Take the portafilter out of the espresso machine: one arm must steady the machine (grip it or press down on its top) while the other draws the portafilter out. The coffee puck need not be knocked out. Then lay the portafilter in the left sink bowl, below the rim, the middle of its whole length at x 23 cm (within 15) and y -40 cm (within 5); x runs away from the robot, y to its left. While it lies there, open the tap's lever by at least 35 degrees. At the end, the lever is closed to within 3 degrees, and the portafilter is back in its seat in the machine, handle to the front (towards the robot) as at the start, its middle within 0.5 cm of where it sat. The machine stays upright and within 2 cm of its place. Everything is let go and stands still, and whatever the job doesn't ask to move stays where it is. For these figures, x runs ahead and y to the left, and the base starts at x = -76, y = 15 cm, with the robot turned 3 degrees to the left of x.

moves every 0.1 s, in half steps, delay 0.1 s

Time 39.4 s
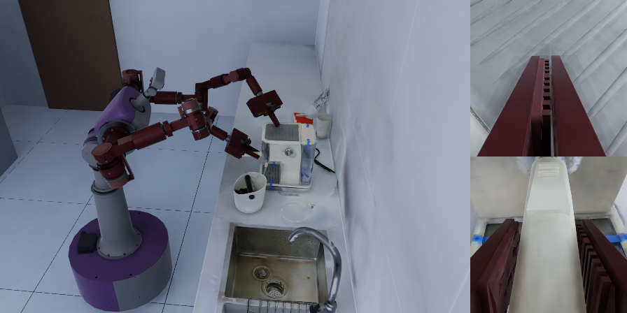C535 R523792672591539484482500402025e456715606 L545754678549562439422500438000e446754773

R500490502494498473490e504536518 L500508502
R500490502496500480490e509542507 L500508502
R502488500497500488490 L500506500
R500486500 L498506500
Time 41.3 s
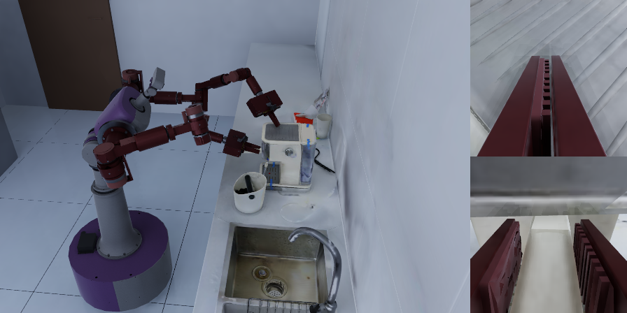C535 R523785672596524483483499401024e458721607 L545754678549562439422501438000e446754773

R500516498502502504490 L500508502
R500512500 L500506500
R500506500e505512492 L500506502
R500504500e505510492 L498506502
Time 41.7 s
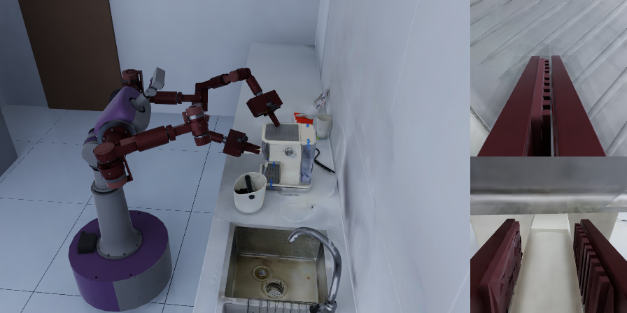C535 R523785672596524483483498402024e458722606 L545754678549562439422500438000e446754773

R498506498 L500508500
R498506498 L500508500
R500504500 L500506502
L500506502
L500508502
R500504500502500500526 L500508502
R500504500500500502526 L500506500
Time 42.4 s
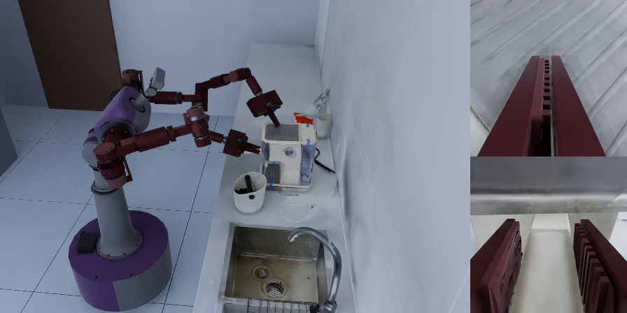C535 R523785672596524483483499402035e458723606 L545754678549562439422500438000e446754773

R500502500500500502514 L500506502
L500508502
L500508500
L500506502
R484490503 L493482509
R465478507 L487456515
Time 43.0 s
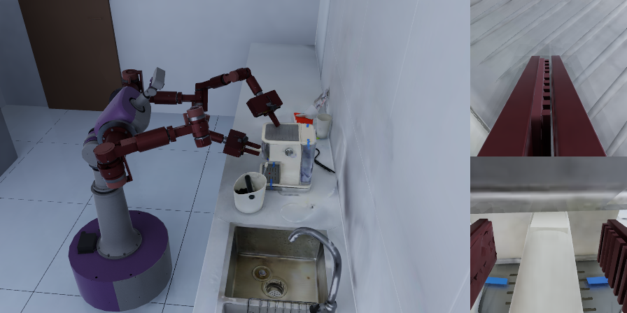C535 R522784671595525482482499402050e458722606 L544753680548564440422501438000e447751774

R453468512 L484442519
R445464513e497498506 L484434521
R436462514e497502508 L486436519
R430462514 L486440517
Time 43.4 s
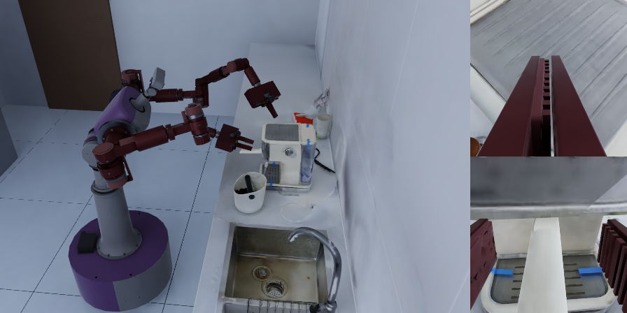C535 R509776674595525482481500402050e457719608 L540739684548564440422501438000e447746775

R439464512 L493468509
R449468511 L500492502
R473484508
R494498503e504512500
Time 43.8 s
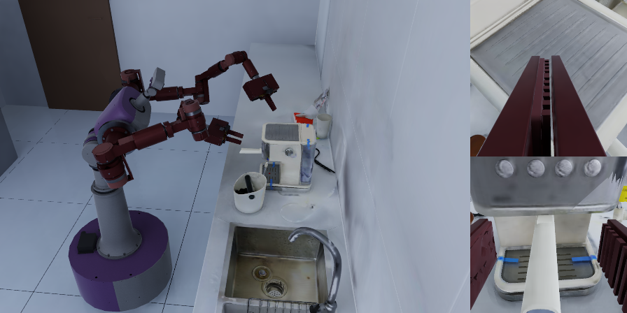C535 R500770676595525483482500402050e456717610 L540736685548564440422501438000e447743776

Re504514498
hold
hold
hold
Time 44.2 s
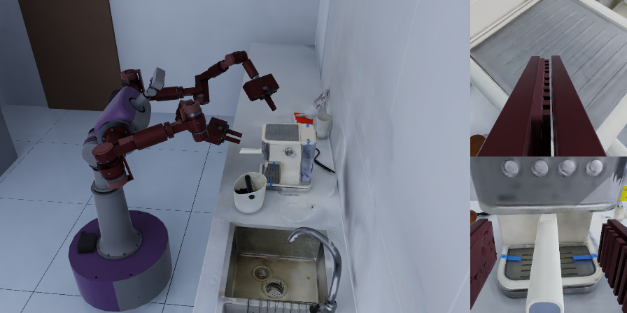C535 R500771676595525482482500402050e456718610 L540736685548564440422501438000e447743776

hold
hold
hold
hold
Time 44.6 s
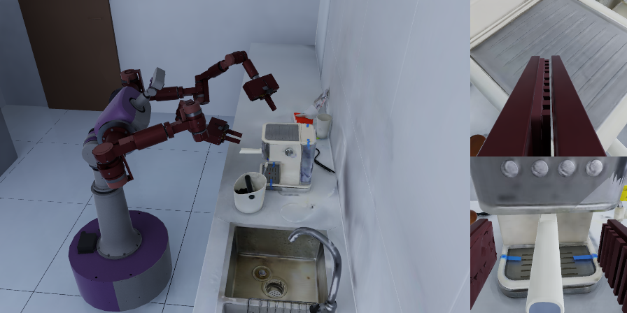C535 R500771676595525482482500402050e456718610 L540736685548564440422501438000e447743776

hold
hold
hold
hold
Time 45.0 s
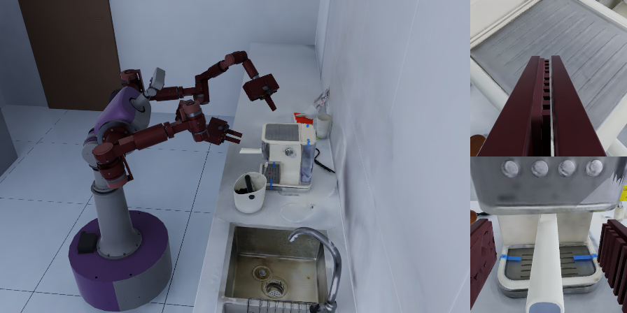C535 R500771676595525482482500402050e456718610 L540736685548564440422501438000e447743776

hold
hold
hold
hold
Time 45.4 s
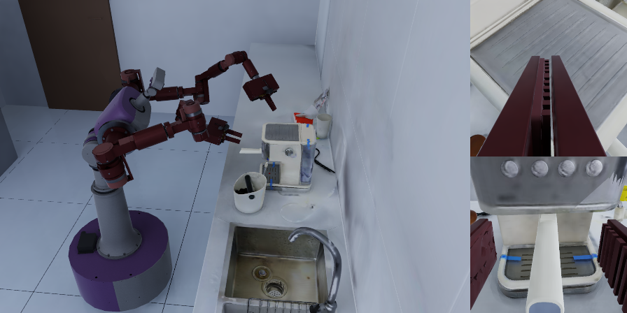C535 R500771676595525482482500402050e456718610 L540736685548564440422501438000e447743776

done
